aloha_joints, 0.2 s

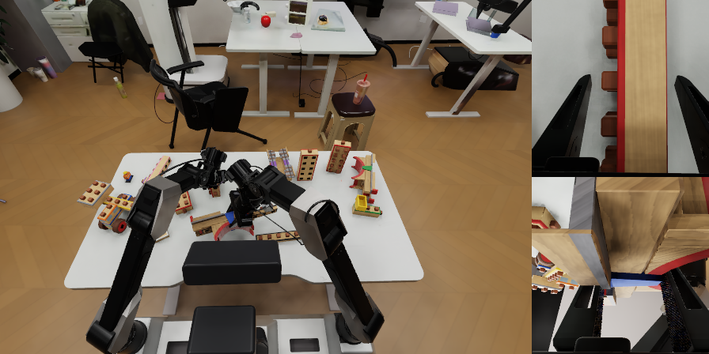R joints 44 129 -117 55 25 120, 289 36 123, -2 52 -86, -95 -28 -14, 38. L joints -26 142 -113 24 21 -26, 531 125 49, 70 8 -71, 11 -99 0, 64. Camera -86 -54 804, 62 -4 -78, -4 -100 1
[-0.454, 2.479, -1.965, 0.416, 0.373, -0.458, 0.68, 0.768, 2.256, -2.035, 0.967, 0.429, 2.097, 0.41]

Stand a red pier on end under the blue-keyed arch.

[-0.445, 2.500, -1.994, 0.417, 0.366, -0.454, 0.69, 0.768, 2.256, -2.035, 0.967, 0.429, 2.097, 0.00]
